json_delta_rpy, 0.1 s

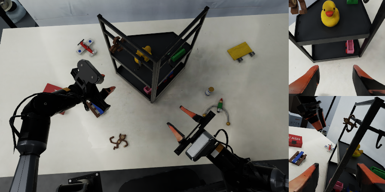R 199 -47 256, 76 65 -8, 63 -69 37, 58. L 333 168 248, 47 -57 -67, -80 -60 -5, 49. Camera 73 59 874, 31 -2 -95, -8 -100 -1

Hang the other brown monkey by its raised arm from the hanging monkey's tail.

{"left": {"position": {"x": -8.8, "y": -0.5, "z": -10.4}, "rotation": {"roll": 2.4, "pitch": 1.6, "yaw": -1.1}, "grip": 0.56}}
